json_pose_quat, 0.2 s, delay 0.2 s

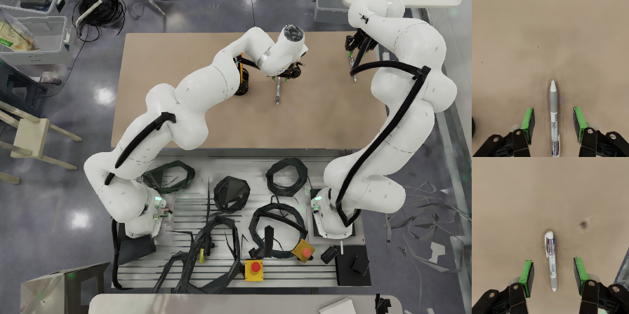R 641 -538 48, -18 0 -98, 1 -100 0, 48. L 519 -187 46, 14 -1 -99, -11 -99 -1, 48. Camera -205 -1 1150, 31 1 -95, 0 -100 -1
{"right": {"position": [0.641, -0.538, 0.048], "rotation": [0.000, 0.996, 0.005, -0.091], "gripper": 0.048}, "left": {"position": [0.519, -0.187, 0.046], "rotation": [0.001, 0.996, -0.057, 0.070], "gripper": 0.048}}

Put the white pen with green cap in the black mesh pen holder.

{"left": {"position": [0.531, -0.189, 0.015], "rotation": [0.003, 0.996, -0.056, 0.069], "gripper": 0.000}}
